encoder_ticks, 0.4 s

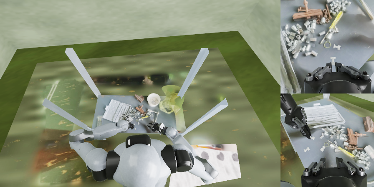R joints -84 51 12 108 10 -19 -28, 335 -102 106, 49 59 -64, 77 -63 1, 27. L joints 17 -46 62 -104 -74 42 -27, 357 57 61, 23 -28 -93, -75 -66 2, 10. Camera -5 -11 1400, 49 -3 -87, -9 -100 -2
1093,2630,2180,3282,2163,1828,1733,27,2239,1525,2752,869,1209,2526,1737,10

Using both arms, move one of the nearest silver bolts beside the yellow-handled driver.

1239,2624,2090,3202,2119,1843,1612,27,2095,1500,2884,908,1363,2518,1970,0
